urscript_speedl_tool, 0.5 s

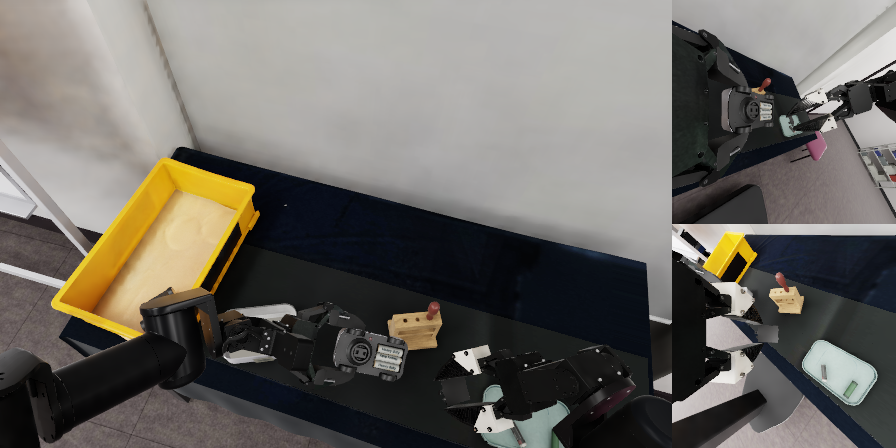R 201 899 205, -40 91 13, 23 23 -95, 47. L 46 865 271, 85 53 4, -23 43 -87, 76. Camera 1058, 0 84 53, 100 0 0

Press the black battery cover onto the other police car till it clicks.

speedl(in_tool([-0.030, -0.024, -0.047, 0.14, -0.14, 0.07]), a=5) # right
rq_move(254) # right
speedl(in_tool([0.000, 0.000, 0.000, 0.00, 0.00, 0.00]), a=5) # left
rq_move(145) # left
